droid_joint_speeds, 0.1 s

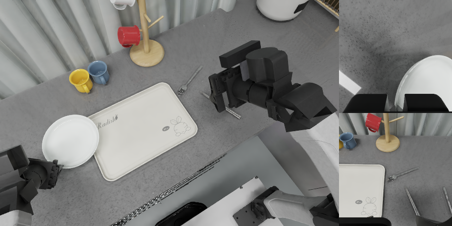R joints 0 78 96 -58 1 0, 340 -304 223, 76 -1 -65, -1 -100 1, 73. L joints -9 105 96 -49 -3 -58, 442 207 70, 53 -3 -85, 64 -64 42, 1. Camera 153 -3 758, 36 -23 -90, -52 -86 1

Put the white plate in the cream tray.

[0.00, 0.00, 0.00, 0.00, 0.00, 0.00, 0.01, -0.65, 0.03, 0.07, -0.11, -0.31, -0.57, 1.00]
